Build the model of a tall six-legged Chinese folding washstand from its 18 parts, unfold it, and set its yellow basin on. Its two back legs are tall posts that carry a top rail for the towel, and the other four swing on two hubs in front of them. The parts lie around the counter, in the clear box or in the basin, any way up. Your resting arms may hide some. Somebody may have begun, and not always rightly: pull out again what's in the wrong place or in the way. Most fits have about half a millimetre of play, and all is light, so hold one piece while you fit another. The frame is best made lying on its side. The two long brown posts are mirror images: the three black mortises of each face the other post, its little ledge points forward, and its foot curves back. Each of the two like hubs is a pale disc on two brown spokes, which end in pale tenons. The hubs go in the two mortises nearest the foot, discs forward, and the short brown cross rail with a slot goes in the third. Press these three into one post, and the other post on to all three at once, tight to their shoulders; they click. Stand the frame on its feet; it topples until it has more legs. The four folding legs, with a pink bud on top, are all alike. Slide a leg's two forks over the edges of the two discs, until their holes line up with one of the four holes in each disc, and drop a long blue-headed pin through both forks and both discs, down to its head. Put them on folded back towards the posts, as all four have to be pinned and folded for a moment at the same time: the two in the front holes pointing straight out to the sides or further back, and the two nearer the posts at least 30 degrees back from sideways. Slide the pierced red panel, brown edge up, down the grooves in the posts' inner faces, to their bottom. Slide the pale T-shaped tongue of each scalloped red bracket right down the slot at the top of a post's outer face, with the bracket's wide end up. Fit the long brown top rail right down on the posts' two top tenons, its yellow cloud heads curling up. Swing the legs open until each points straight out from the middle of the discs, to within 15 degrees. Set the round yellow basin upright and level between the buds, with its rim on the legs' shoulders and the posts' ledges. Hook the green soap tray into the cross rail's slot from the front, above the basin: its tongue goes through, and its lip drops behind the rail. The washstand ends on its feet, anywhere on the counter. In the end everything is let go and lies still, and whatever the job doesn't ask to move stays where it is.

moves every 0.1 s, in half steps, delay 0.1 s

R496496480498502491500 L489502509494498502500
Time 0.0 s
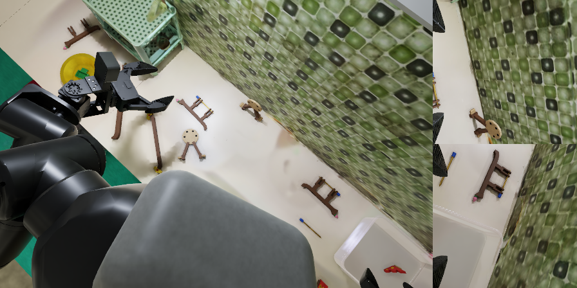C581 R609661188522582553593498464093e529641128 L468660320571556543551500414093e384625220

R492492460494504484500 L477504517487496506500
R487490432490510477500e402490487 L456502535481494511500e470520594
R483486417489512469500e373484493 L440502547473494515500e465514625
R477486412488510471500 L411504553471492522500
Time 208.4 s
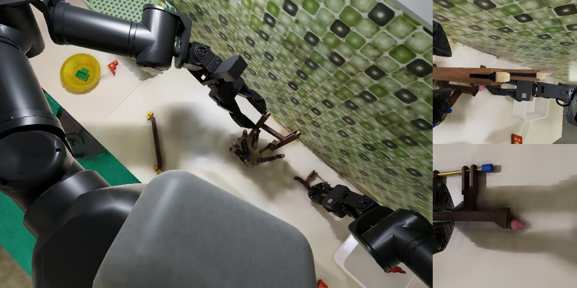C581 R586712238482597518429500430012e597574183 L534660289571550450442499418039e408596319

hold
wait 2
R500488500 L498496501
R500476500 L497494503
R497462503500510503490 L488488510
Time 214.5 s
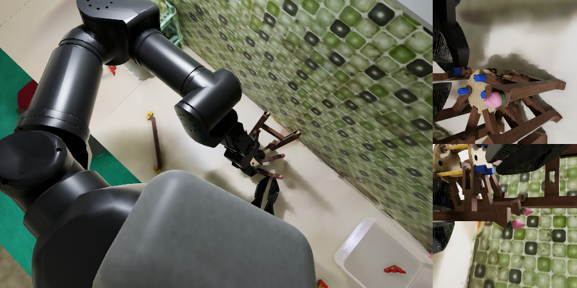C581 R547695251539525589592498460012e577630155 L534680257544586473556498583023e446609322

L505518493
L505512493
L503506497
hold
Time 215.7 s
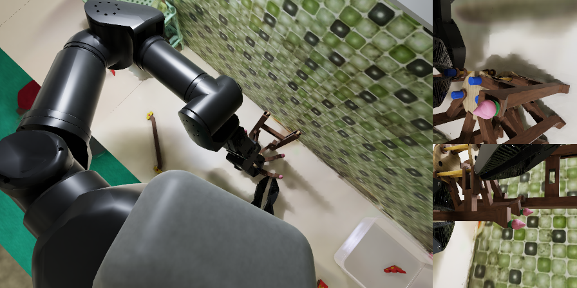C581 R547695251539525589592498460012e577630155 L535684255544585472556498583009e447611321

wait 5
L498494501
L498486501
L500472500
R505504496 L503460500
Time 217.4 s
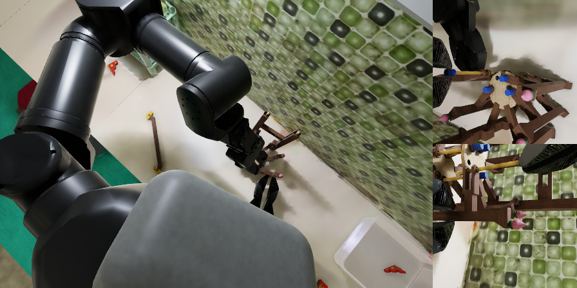C581 R546692252538523590592500461012e577630155 L534667257542587473556499583009e450602324

R510522487493504498490 L508454493
R514530483490504498490 L509458492498500494492
R517534480489506496490 L512466490496500493492
R520538477488506495490 L512472490496502493492
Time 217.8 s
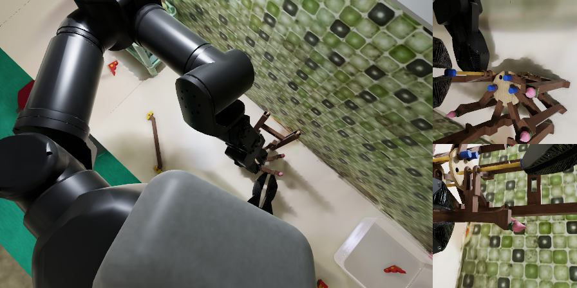C581 R545689254536520591593503462012e577630156 L533664257541587474555499583009e451598324

R519540476488506495490 L514474488496502493492
R519540476486504496490 L512476487498500494492
R519542476486504496490 L511476488498500494492
R520542475486504496490 L512476490498502494492
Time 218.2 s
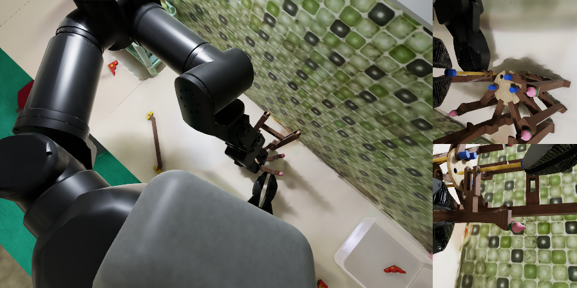C581 R545689254537520591593503462012e577630156 L533663258542587474555498584009e450598324

R520542475486506496490 L512478490498502494492
R520542475486506496490 L512478490498502494492
R520542475486506496490 L514478488498502494492
R520542475486506496490 L512478490498500494492
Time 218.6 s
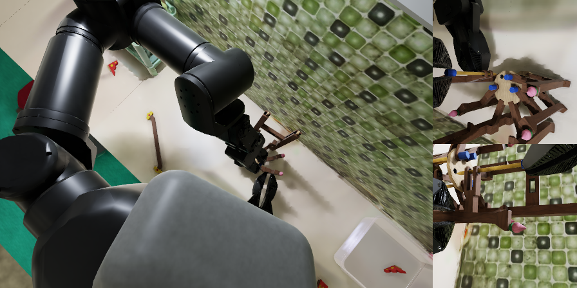C581 R544689254536520591593503462012e577630156 L533663258542587474555498583009e450598324

R520542475486506496490 L512478490496500493492
R520542475486506496490 L512478490495500494492
R520542475486506496490 L511478488496502495492
R520542475486506496490 L511478488496502495492
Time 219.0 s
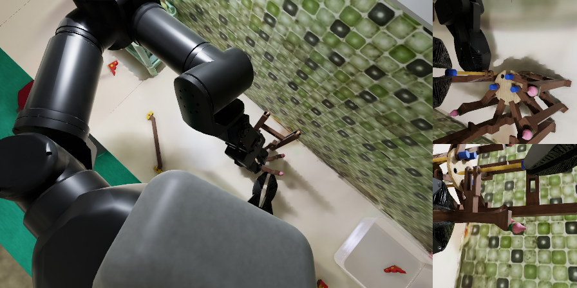C581 R545689254536520591593503462012e577630156 L533663258542587474555498583009e450598325

R520542475486506496490 L511478488498500494492
R520542475486506496490 L511480488498500494492
R520542475486506496490 L511480488498502494492
R520542475486506496490 L511480488496502495492
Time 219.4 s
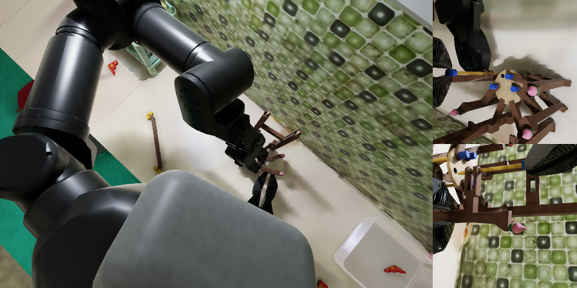C581 R545689254536520591593503462012e577630156 L533663258542587474555498584009e450598324

R519542473486506496490 L510480487496502495492
R519540473486504496490 L510480487496502495492
R519540476486504496490 L511480488498502494492
R519540476488506495490 L511480488498502494492
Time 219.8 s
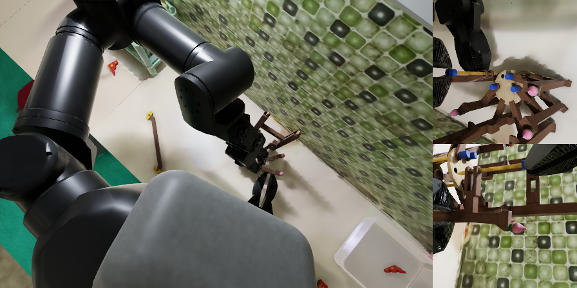C581 R545689254536520591593503462012e577630156 L533663258542587474555498583009e450598324

R519540476488506495490 L509480489498500494492
R519540476486504496490 L509480489498500494492
R517540474486504496490 L510480487496502495492
R517540474486504496490 L510480487496502495492
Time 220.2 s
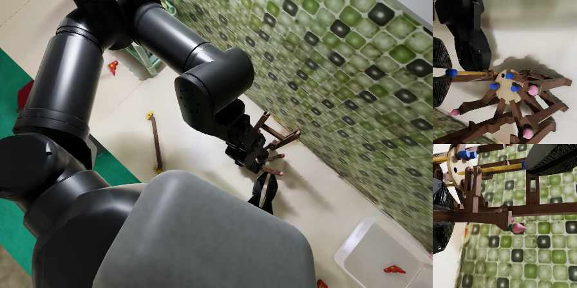C581 R545689254537520591593503462012e577630156 L533663258542587474555498583009e450598324

R517540474486506496490 L509480489496500495492
R519540476488506495490 L509480489496500495492
R519540476488506495490 L507476499496502495492
R519540476486504496490 L505474512496502495492
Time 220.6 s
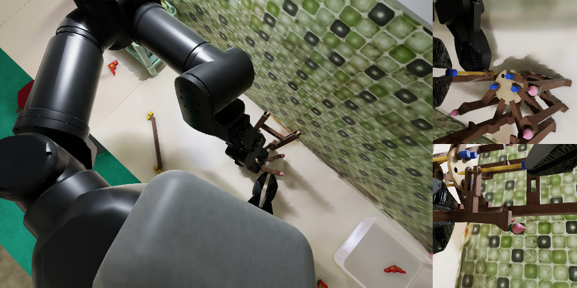C581 R545689254537520591592503462012e577630156 L533663258542587474555499583009e450598325

R520540475486506496490 L503468534498500494492
R523542472486506496490 L499464551499500493492
R525546471485506495490 L500462564500500494492
R528550468485508495490 L502464572502498493492
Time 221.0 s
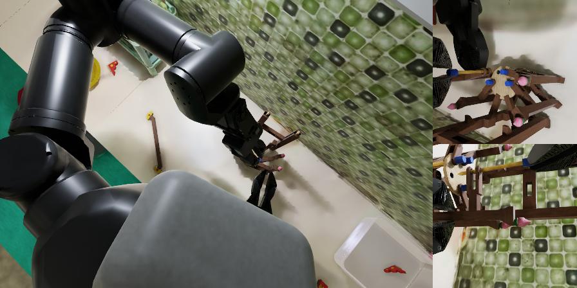C581 R543687255535519592593504463013e577630156 L531661263541586470557501582009e444596326

R533560461482510494490 L500500500500500500492
R532556464482508494490 L500500500500500500492
R537568455479510494490 L504500478
R531554463485508495490 L503498482
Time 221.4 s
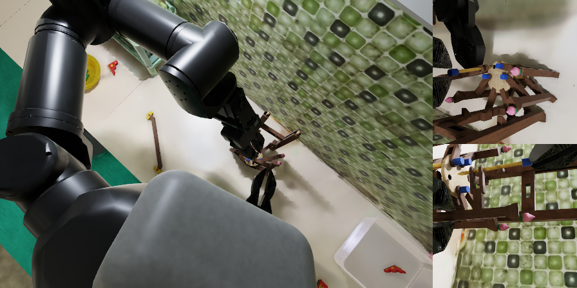C581 R543688255535519592593504464013e577630156 L530661265540586469558503582009e441596326

R531546468486508496490 L507496483
R528542471486508496490 L507496481
R525540471486508496490 L508498472
R522538473488506495490 L508498469
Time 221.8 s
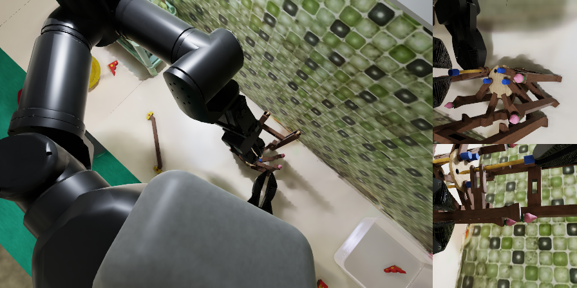C581 R544690254536521591593503463012e576630156 L531662263540587470558502582009e444597326

R520534477489506496490 L505496475e511504498
R518530482490506498490 L501494483
R516528481490504498490 L501492489
R517526483490504498490 L501492489
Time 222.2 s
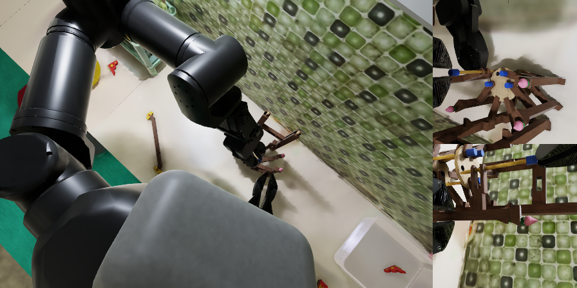C581 R545691253537522590592501462012e576630156 L531662261540587470557502582009e446597325

R517526483490504498490 L501492489
R517526483492504497490 L501492489
R517526483492506497490 L501492489
R517526483492506497490 L501492489
R517526483492504497490 L502494487
R517526483492504497490 L502496487
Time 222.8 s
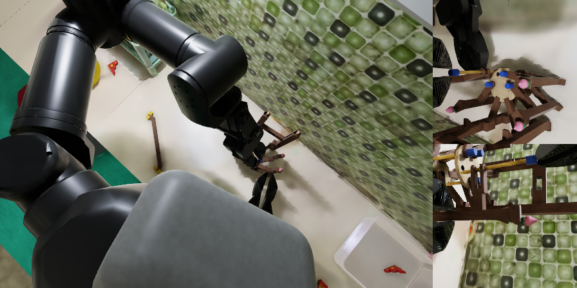C581 R545691253537522590592501462012e576630156 L532662261540587470557502582009e446597325

R517526483492504497490 L505500485
R515526484492504499490 L507504483
R513524484492504499490 L508506482
R511520485493504498490 L506506482
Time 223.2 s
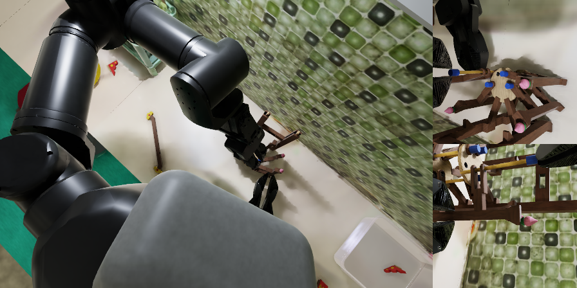C581 R546692252538523590592501461012e576630155 L532664260540587470557502582009e447598325

R509516489496502498490 L506506482
R506514492 L506506482
R505510493 L506506482
R503508495 L504504483
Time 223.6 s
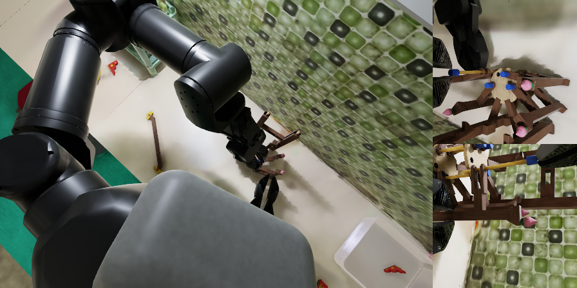C581 R547694251539524589592499460012e576630155 L534665259540587470557502582009e448599324

R500504497 L504500486
L502498487
L500498487
L500498487
L500498487
L501496489
L501496489
L501496489
L501498489
L501496489
L501496489
L501496489
L501496489
L502496490
L502498490
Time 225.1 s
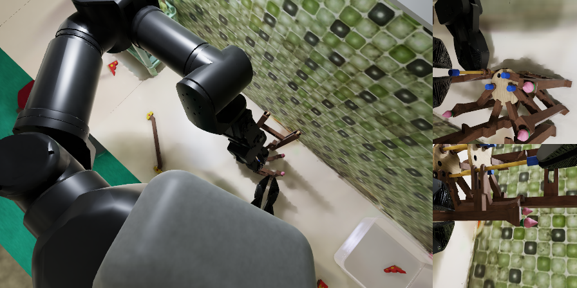C581 R547695251539525589592499460012e576630155 L534666258540586470558502582009e449600324

L502502493
L503506495
L505512496
L502518496
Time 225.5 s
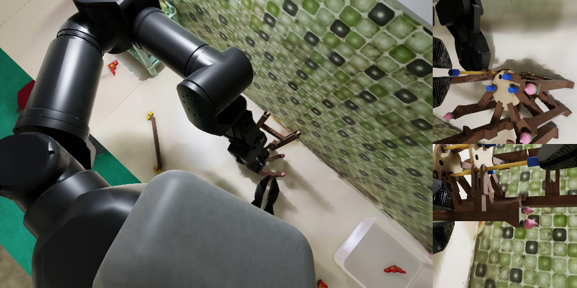C581 R548695250540525588591498459012e576630155 L534667257540586469558502581009e449601324

R498496504 L502522496
R497494505 L500526497
R498494504 L499526496
R497494505 L497526497
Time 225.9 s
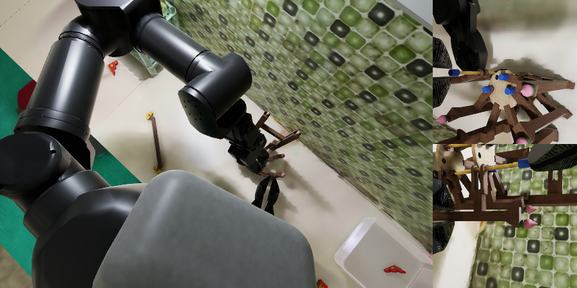C581 R548696250540526588591498459012e576630155 L535670257541586469558502581009e449603323

R497494505 L497520497
R497494505 L497516497
R497494505 L499512498498500501515
R497494505 L499508498498500501515
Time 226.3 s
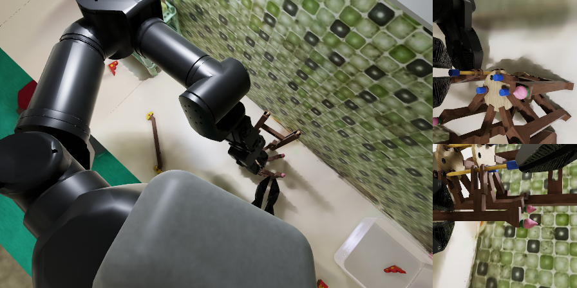C581 R548696250540526588591498459012e576630155 L535673256541586469558502581009e449604323

R500496503 L497506500501500502513
R503502497 L500504506501498502505
R503502497 L500504506
R503502497 L501502507
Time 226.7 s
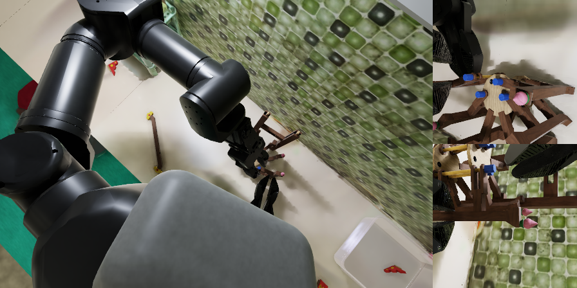C581 R547695251539525589592499460012e576630155 L535673255540586468558503581022e449605323

R503502497 L501502507
R503504497 L501502507
R503504497 L501502507
R503502497 L501502507
R503502497 L501502507
R503504497 L501502507
R500504497 L501502507
L502502506
L501502504
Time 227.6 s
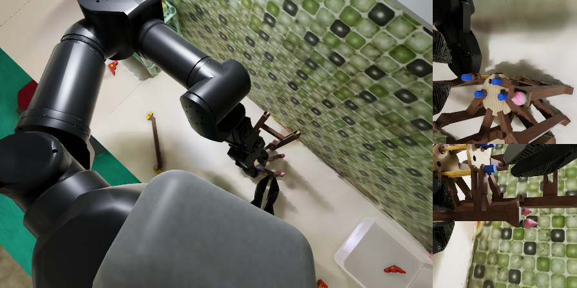C581 R547694251539525589592499460012e576630155 L535674256540586468558503581022e449605323

hold
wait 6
L498506501499502498500
L497512505
L493520504494500500500
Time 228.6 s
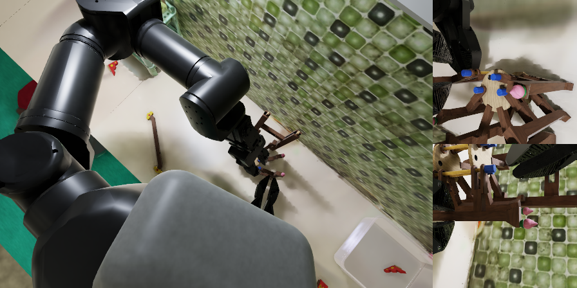C581 R547695251539525589592499460012e576630155 L535674257541586468558503581022e448605323

L494524502493500498500
L496528498
L499524493
L502518490
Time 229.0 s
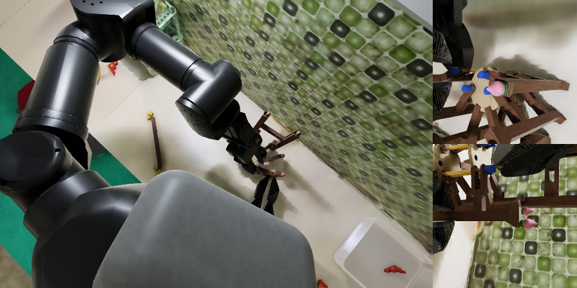C581 R547695251539525589592499460012e576630155 L535679258542584466558504581022e444607323

L503512492
L502508493
L502502496
hold
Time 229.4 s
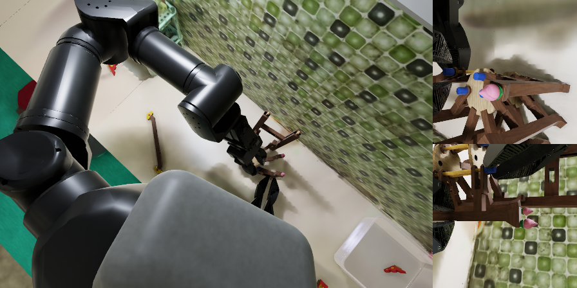C581 R547695251539525589592499460012e576630155 L535681257541584466558504581022e445608322

hold
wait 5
L500500500497500500478
L500502500498500501478
L498504504500498500485
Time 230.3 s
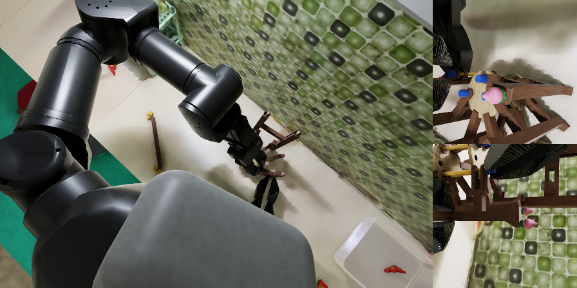C581 R547695250539525589592499460012e576630155 L535681256541584464559505581012e445608322

L498502501500500500492
L498502501500500500492
L498502501503500500492
hold
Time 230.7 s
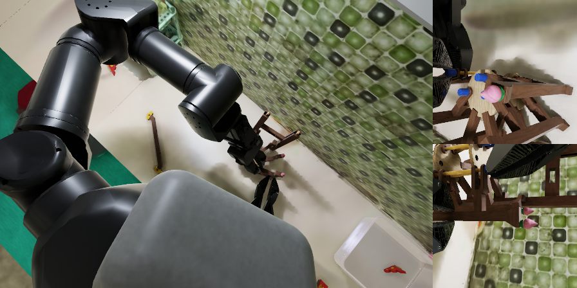C581 R547695250539525589592499460012e576630155 L536681256542584465558505581009e445608322

hold
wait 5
L498498501
hold
L500490500
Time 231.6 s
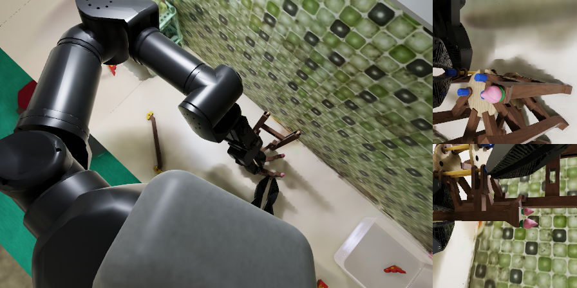C581 R547695250539525589592499460012e576630155 L535681256542584465558505581009e445608322

L501486502
L501478502
R504502499 L503474500
R504502499 L503476500
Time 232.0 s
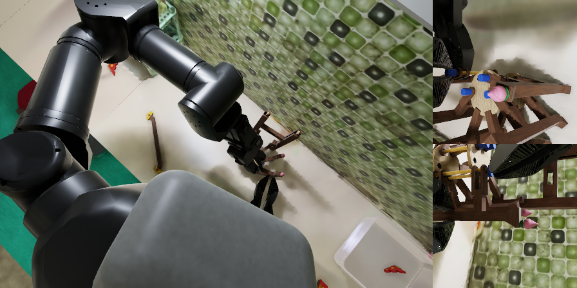C581 R547694251539525589592499460012e576630155 L535678257541584466558505581009e446607323

R504502499 L503482500
R504502499 L503488500
L503492500
L503494500
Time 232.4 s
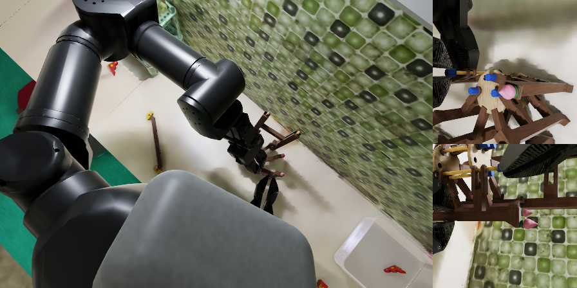C581 R547695251539525589592499460012e576630155 L535676257541584466558505581009e446606323

L503496500
hold
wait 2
L502494499
L502490499
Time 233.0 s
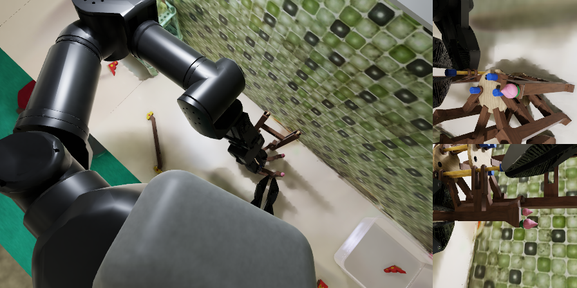C581 R547695251539525589592499460012e576630155 L535676257541584465558505581009e446606323

L500482500
L499478498
L500478500
L500482500
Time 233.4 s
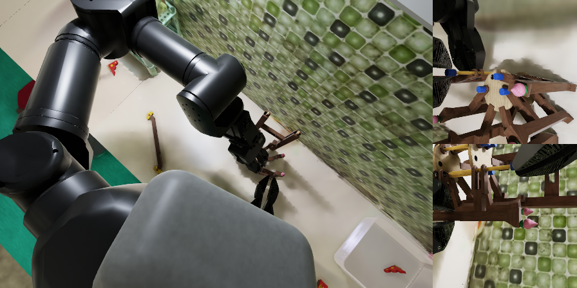C581 R547695251539525589592499460012e576630155 L536672257542584466558505581009e446604323

L499490498
hold
hold
hold
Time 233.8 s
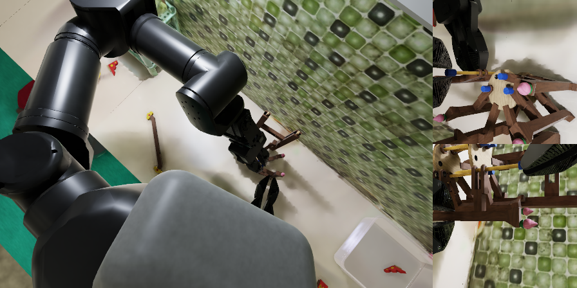C581 R547695251539525589592499460012e576630155 L536670257542584466558504581009e447603324

L499498498
L499496498
L499490498
L499486498
L499482498
L499480498
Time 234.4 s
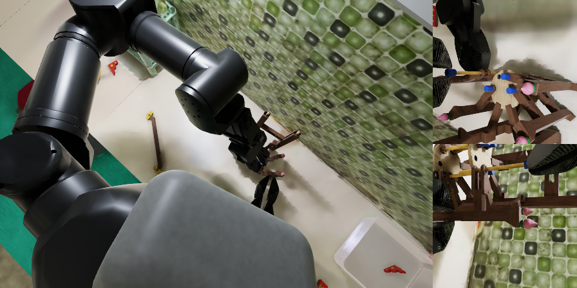C581 R547695251539525589592499460012e576630155 L535668257542584466558505581009e447602324

L499482498
L500486497
L500492497
hold
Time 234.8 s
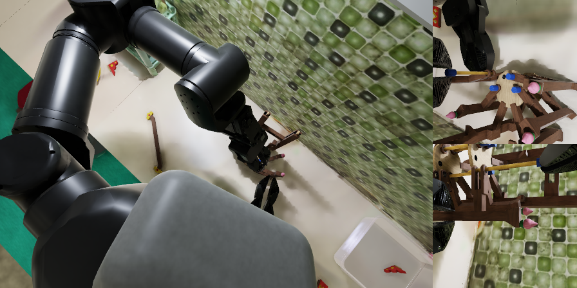C581 R547695251539525589592499460012e576630155 L535665257542584466558504581009e447601324

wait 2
L500498497
L500496497
L500488497
L500482497
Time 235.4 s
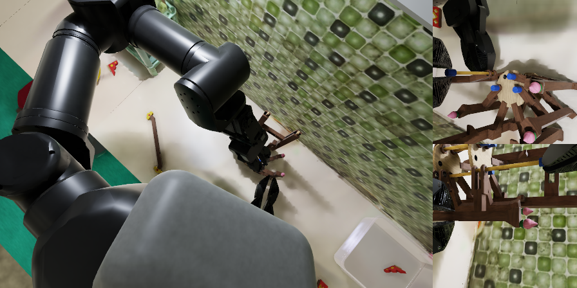C581 R547695251539525589592499460012e576630155 L535665257542584466558504581009e447600324

L502476499
L502474499
L503474500
L503474500
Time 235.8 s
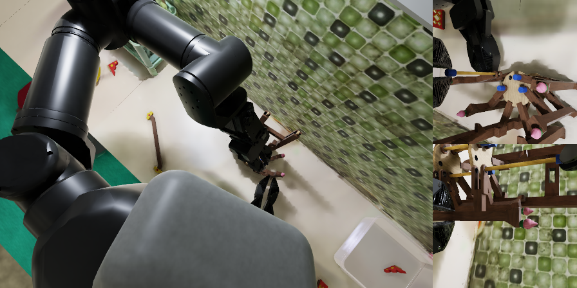C581 R547695251539525589592499460012e576630155 L535660257541584466558505581009e448598325

L504478502
L508482506
L508492506
L508496506
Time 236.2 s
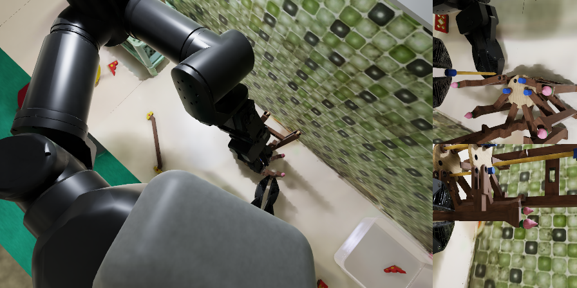C581 R548695251539525589592499460012e576630155 L534657257541584465559505581009e449596325

L507498505
L507498505
L507498505
L507498505
L507498505
L507500505
L504500505
hold
